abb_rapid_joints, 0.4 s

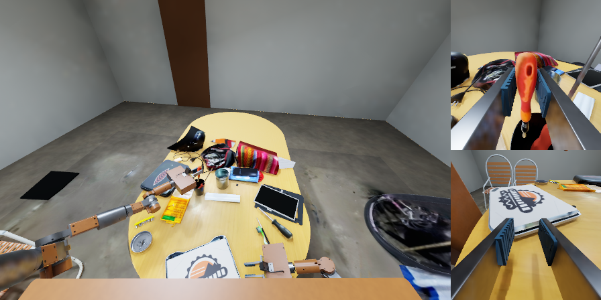R joints 91 -68 -112 -81 95 67 -99, 230 -100 61, 3 93 -36, 100 -3 0, 30. L joints -118 -69 154 -64 -21 -20 -14, 679 145 164, 67 -73 -11, -74 -67 -2, 21. Torso joints 261. Base. Camera 55 -1 820, 78 -1 -63, 0 -100 1
T_ROB_R: MoveAbsJ [90.8,-67.7,-111.9,-81.1,95.2,67.2,-98.5], vmax, fine, tool0;
T_ROB_R: g_MoveTo 29.7;
T_ROB_L: MoveAbsJ [-117.5,-69.2,153.5,-64.2,-20.5,-20.2,-14.5], vmax, fine, tool0;
T_ROB_L: g_MoveTo 21.5;
Set_torso [261.0];
Set_base [0.0,0.0,0.0];

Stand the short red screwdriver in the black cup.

T_ROB_R: g_MoveTo 29.8;
T_ROB_L: MoveAbsJ [-115.9,-71.9,150.8,-58.5,-12.6,-23.8,-19.2], vmax, fine, tool0;
T_ROB_L: g_MoveTo 0.0;
Set_base [0.0,0.1,0.0];
